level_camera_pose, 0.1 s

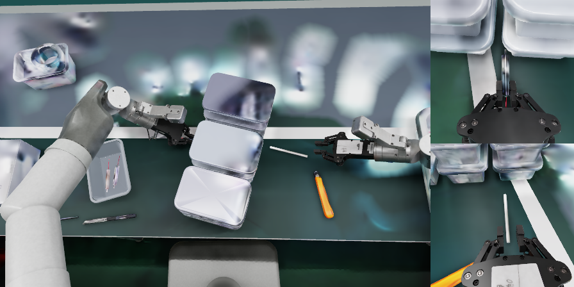R 265 759 274, -83 51 24, 28 1 96, 18. L -109 826 334, 73 67 -15, -20 -1 -98, 10. Camera 849, -3 93 36, 100 4 0
R566690318417551524528501596018 L473706333573567485480499402010

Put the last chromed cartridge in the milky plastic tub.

R567687318417550524528500596019 L470703334573567489486500401000
